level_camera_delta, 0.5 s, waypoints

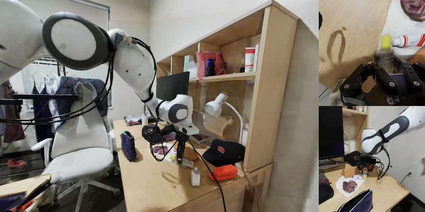R 125 369 573, 0 100 0, 34 0 94, 43. Camera 394, 0 14 99, 100 -3 0

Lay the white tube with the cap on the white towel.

R498502499500500500517
